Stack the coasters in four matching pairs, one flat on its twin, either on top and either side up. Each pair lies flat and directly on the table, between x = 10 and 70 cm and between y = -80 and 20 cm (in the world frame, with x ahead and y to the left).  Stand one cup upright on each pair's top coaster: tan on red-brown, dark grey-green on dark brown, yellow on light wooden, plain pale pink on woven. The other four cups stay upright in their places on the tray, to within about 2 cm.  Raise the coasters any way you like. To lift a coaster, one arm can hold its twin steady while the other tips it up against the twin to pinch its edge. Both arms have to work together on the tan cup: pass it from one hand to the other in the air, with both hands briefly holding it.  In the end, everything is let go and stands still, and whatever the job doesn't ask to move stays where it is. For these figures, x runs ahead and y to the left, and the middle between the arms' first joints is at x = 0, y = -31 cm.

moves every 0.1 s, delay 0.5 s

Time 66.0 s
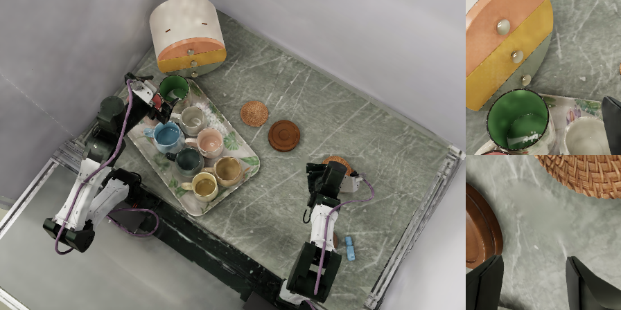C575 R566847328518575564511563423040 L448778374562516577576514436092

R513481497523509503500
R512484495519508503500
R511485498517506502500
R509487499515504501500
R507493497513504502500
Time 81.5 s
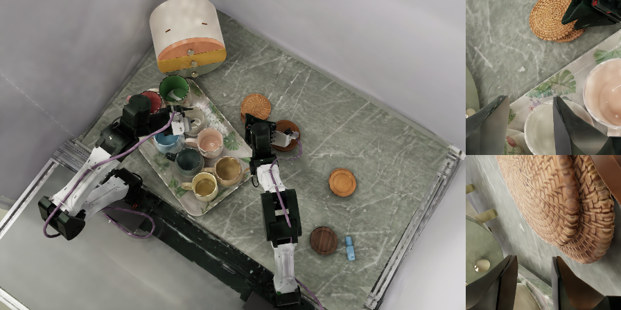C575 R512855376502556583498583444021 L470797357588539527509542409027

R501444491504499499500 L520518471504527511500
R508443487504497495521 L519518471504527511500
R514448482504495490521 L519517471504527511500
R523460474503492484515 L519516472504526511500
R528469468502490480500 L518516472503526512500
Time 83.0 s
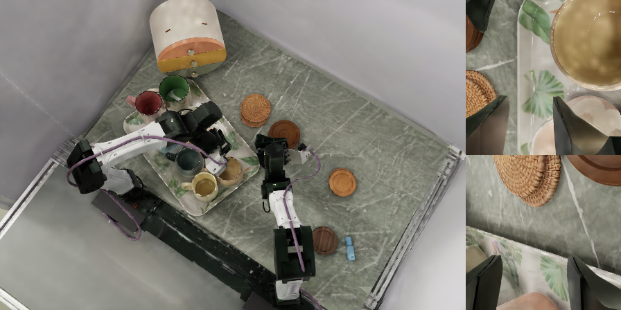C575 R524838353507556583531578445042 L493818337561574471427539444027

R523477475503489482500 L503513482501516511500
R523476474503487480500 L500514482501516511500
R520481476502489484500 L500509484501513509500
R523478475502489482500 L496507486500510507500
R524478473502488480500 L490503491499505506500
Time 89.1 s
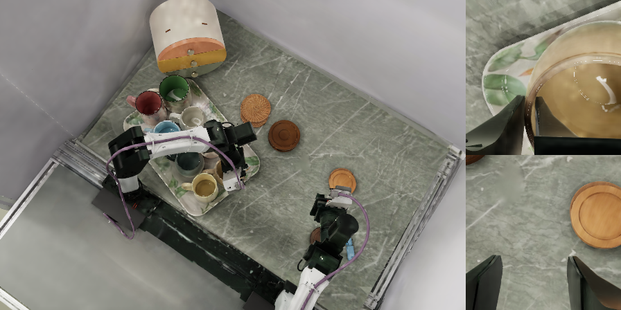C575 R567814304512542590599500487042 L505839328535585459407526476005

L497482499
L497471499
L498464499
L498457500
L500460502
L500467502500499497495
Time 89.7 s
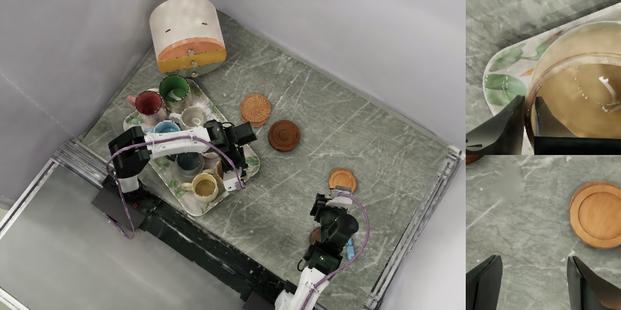C575 R568814304512542590599500486042 L505839328535585459407526476005

L500473502501499496495
L501474503501499496495
L503474503501499495495
L503474503501499495495
L503475503501499495495
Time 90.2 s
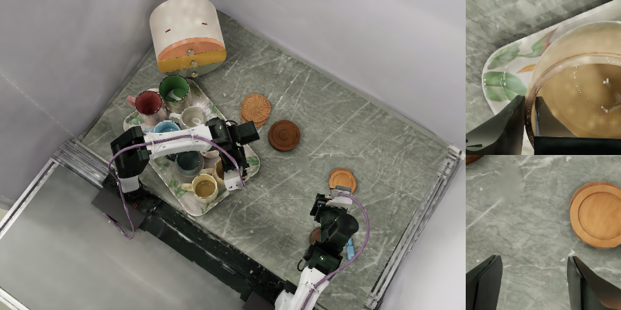C575 R568814304512542590599500486042 L504834327530586458405521476005

L502479503501500495495
L501484502501500496495
L501490501500500497495
L502497500
L502501500
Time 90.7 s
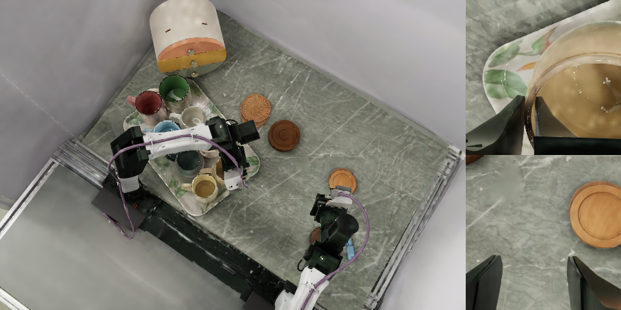C575 R568814304512542590599500486042 L504832327530586458405521476005

L502502500
L502502500
L502502500
L502502500
L502502500
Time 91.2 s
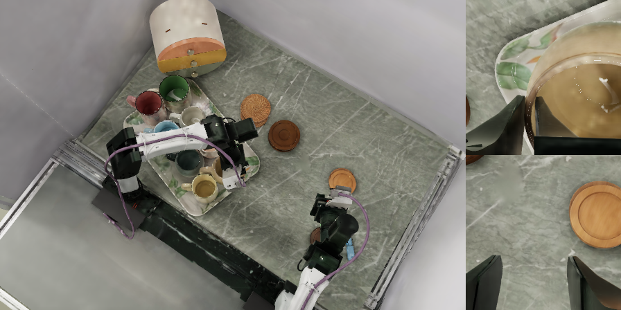C575 R568814304512542590599500486042 L504828327532585459406524476005

L502502500
L502502500
L502502500
L501502500
L500502500
L500502501
L500502501
L500493503500494501495
L500483504500489501495
L500473508500482501495
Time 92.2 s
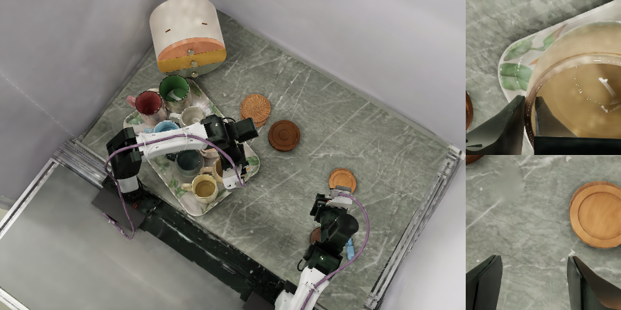C575 R568814304512542590599500486042 L504827327533585459406525476005

L499466511501476500495
L496465512501472501495
L494466513502469501495
L495469514502468500495
L496473515502467500495
L498477517503467499495
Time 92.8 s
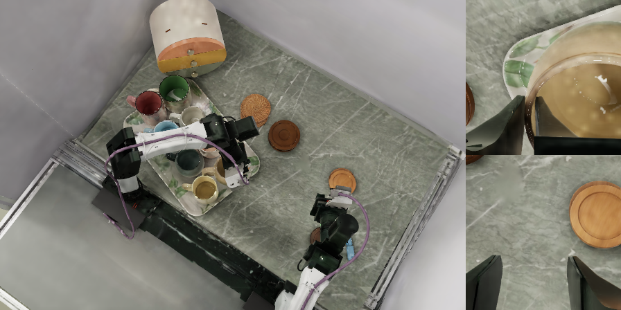C575 R568814304512543590599500486042 L506824328537584460409524467005

L500478517504467498495
L502479518505467497495
L503480517505467497495
L503482516505468496495
L503483516505467496495
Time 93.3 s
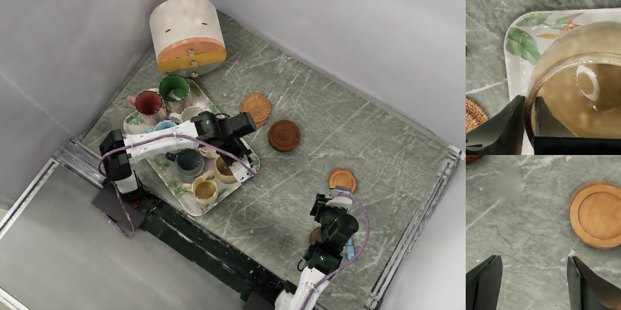C575 R568814304512543590599500486042 L504817332545585472424520438005

R491500502500499500500 L504483517506467495495
R482499503501497500500 L503483517506467495495
R468498505502495500500 L504484517506468494495
R457495507503493501500 L504484517506468494495
R464492506504494500500 L505484515507474494495
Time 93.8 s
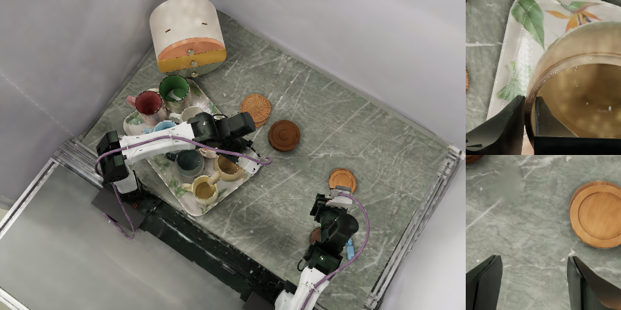C575 R568814304512543590599500486042 L503816336548587489448518416005

R466491506504495500500 L505484514507476494495
R465492506504496500500 L506484514507477494495
R460493507504495501500 L507485515507477494495
R455491507505494501500 L508486515507477494495
R459491507506496501500 L507489515507477495495
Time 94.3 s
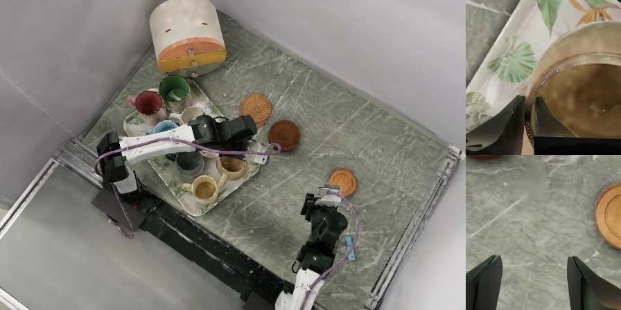C575 R556815306504542591600500495042 L502816339547588505477518404005

R460491508506497501500 L507492515506477496495
R460490508506496501500 L506494515506476496495
R461489509506497501500 L506494515506476497495
R462490510506497501500 L504494514507476497495
R475492508505499501500 L505493512507482497495
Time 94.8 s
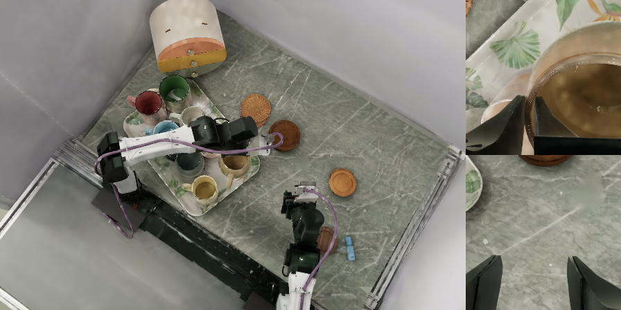C575 R540814308494540591600501506042 L502814342546587517498520402005

R480490508505500501500 L504494512507482497495
R483489507505500501500 L503494512507483497495
R479490507504499501500 L504494512507483497495
R478490506504498502500 L504494512507484497495
R483487506505499502500 L504493511507486497495
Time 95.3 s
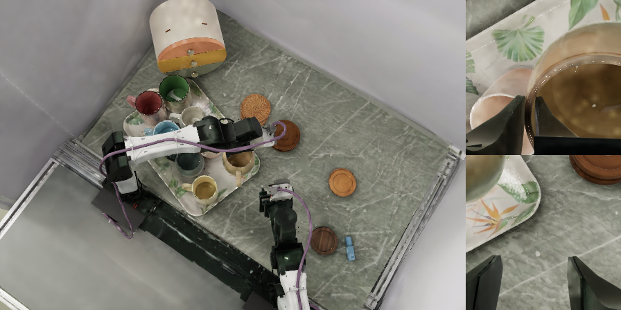C575 R522814310484537591599500517042 L502815344541588526520519404005

R487485506505500502500 L504493511508487497495
R488484506506500502500 L504493511508487498495
R488485506505500502500 L504493511508487498495
R488484506505500502500 L504494511508488498495
R488485506505499502500 L503494510508488498495
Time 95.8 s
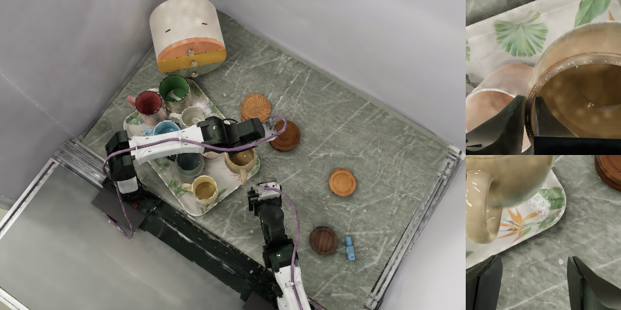C575 R516815311482537591598500519042 L502817345536588531533519407005

R489484506505500502500 L503493510508489498495
R492483506505500502500 L503492509508491498495
R494483505505500502500 L504491509509493498495
R495483505505501502500 L503491508509495498495
R496483505505501502500 L504490508509495498495
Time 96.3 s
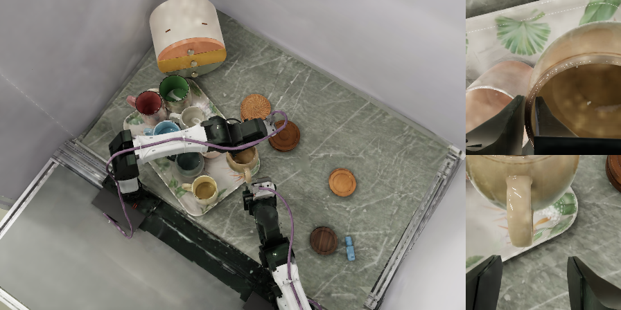C575 R513815311481536591598500521042 L502818346533588534541519411005

R496483505504501502500 L504490508508496498495
R496484504504500502500 L503491508508496498495
R497487504503500501500 L502493508507497498495
R498494501 L500496508505497499495
L500497506504498499495
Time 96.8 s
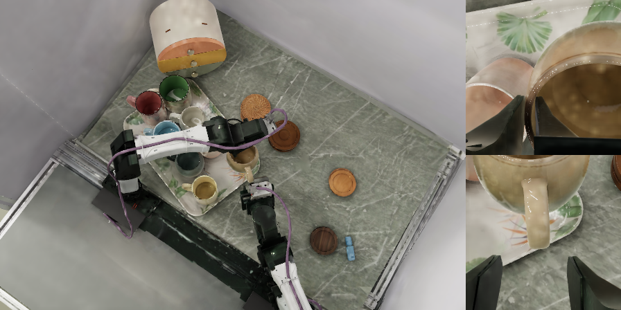C575 R511815312480535592598500521042 L502818347531588536545520413005

L501498504
L502499502
hold
hold
hold
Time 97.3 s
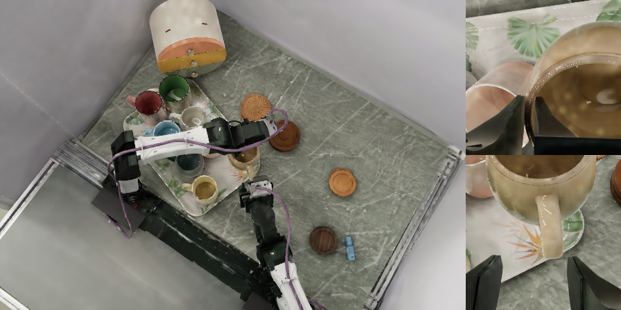C575 R510810313480531593598500521042 L502817348530586542548524416005

hold
hold
hold
hold
hold
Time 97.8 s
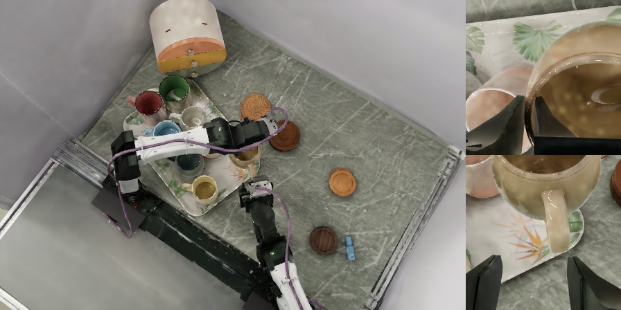C575 R510810313480531593598500521042 L503816349531584544549525416005

hold
hold
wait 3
R502506506500497500500
R503513511500494500500
R504520518501491500500
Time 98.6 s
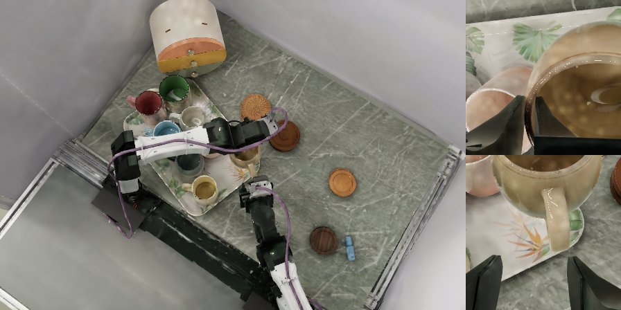C575 R510811313480532593598500521042 L503816349531584544549525416005

R505524520501489500500
R501520514502489500500
R497518511502489500500
R494514510503490500500
R496514510503492499500
R497514509502494499500
R497510507502495499500
R498509507502496500500
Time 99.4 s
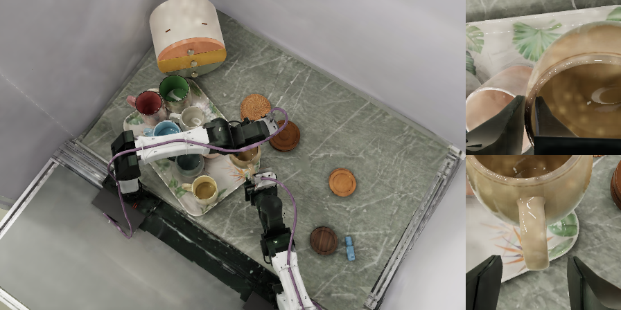C575 R513817320474533591596501527042 L503816349531585544549525416005

R499507505502497500500
R499505506
R499504507
R499504508
R499503507
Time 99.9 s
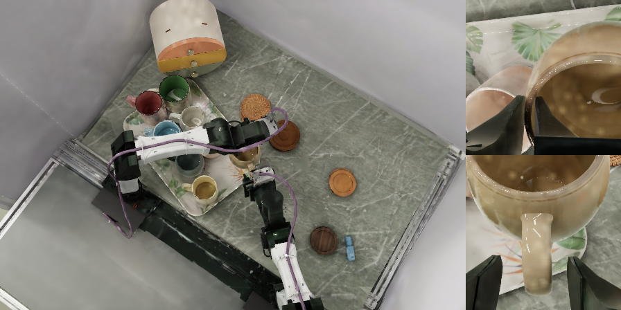C575 R511821323469533589594501533042 L503816349531585543549525416005

R499499505502498500500
R499496504503498500500
R499495504503498500500
R500496503503498500460
R500496503503498500460
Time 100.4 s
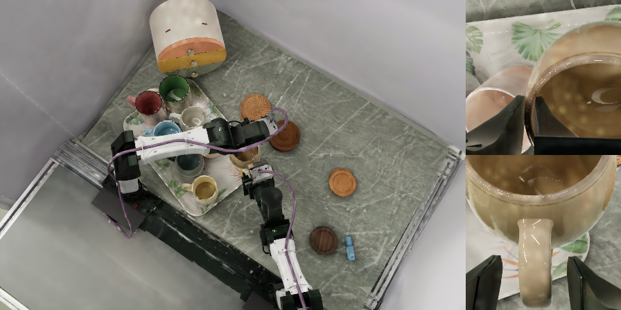C575 R511824325468534589594501533042 L503816349531585543549525416005

R500497503503499500472
R500497502502499500486
R500497502502500500486
R500497501502500500486
R500497501
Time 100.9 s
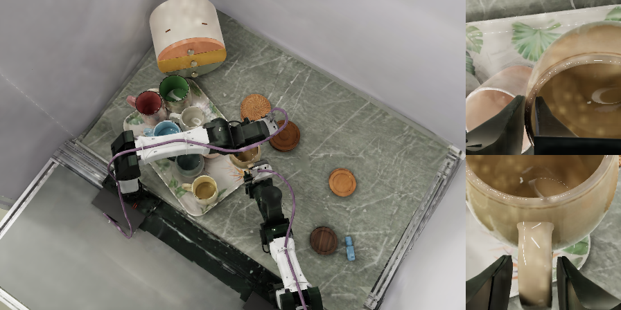C575 R511823326468533589594501534015 L503817349531585543548525416005

R500497501
R500497501
R500497501
R500497501
R500497501
R500497501
R500498501
R500498500
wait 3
L500501500499500500522
